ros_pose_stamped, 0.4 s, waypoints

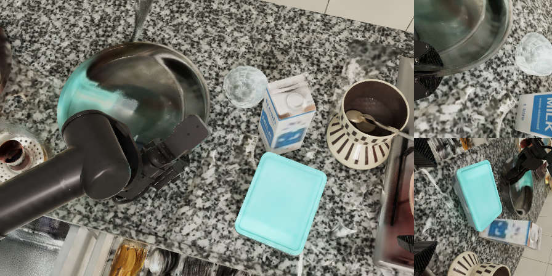R 425 -218 150, 40 72 -57, 87 -49 -1, 100. L 532 188 45, 53 -8 -85, -50 -83 -24, 6. Camera 165 -1 1062, 38 13 -91, 33 -94 0
right_pose: {position: {x: 0.4249, y: -0.2184, z: 0.1504}, orientation: {x: -0.767, y: -0.445, z: -0.399, w: 0.235}}
right_gripper: {position: 0.0997}
left_pose: {position: {x: 0.5321, y: 0.1884, z: 0.0448}, orientation: {x: -0.917, y: 0.287, z: -0.274, w: 0.045}}
left_gripper: {position: 0.0064}

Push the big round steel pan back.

right_pose: {position: {x: 0.4250, y: -0.2183, z: 0.1505}, orientation: {x: -0.766, y: -0.445, z: -0.399, w: 0.235}}
left_pose: {position: {x: 0.6009, y: 0.2768, z: 0.0498}, orientation: {x: -0.915, y: 0.284, z: -0.281, w: 0.051}}
left_gripper: {position: 0.0000}
